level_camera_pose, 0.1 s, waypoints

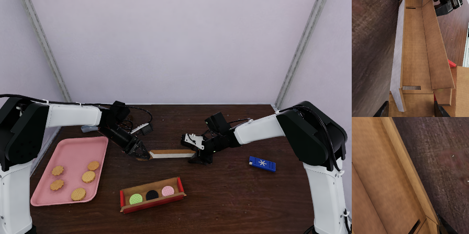R 65 649 528, -66 73 17, 16 -9 98, 52. L -115 587 480, 73 66 -18, 38 -62 -69, 51. Camera 665, 0 64 77, 100 0 0
R516662382434573517516491598052 L471647370573566482538438431051

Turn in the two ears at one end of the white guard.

R516663377433573508511499599049 L466650375570571488547442434019
